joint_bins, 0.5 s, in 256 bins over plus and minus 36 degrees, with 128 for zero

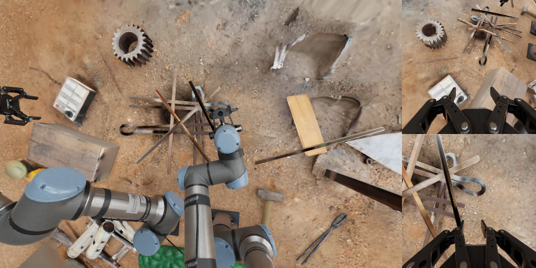R joints -73 -95 -127 -41 91 -2, 480 -137 109, 12 5 -99, 32 -95 -1, 46. L joints -32 -130 -40 -116 79 127, 519 628 311, 1 -35 -94, -93 -36 12, 87. Camera 464 -166 956, -1 16 -99, 6 -98 -16

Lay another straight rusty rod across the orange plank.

131 129 127 128 129 126 134 128 128 128 128 128 128 254
